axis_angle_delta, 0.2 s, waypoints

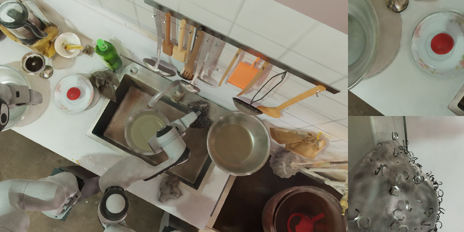R 611 -117 209, 88 -43 -20, 18 -9 98, 46. L 281 519 522, 0 0 -100, 58 -82 0, 77. Camera 364 -106 1629, 13 6 -99, 45 -89 0

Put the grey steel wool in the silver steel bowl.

right position: 0.5 0.6 -0.3; rotation: -0.16 -0.94 0.31 0.1; gripper: 0.2
left position: 0.0 0.0 0.0; gripper: 7.8
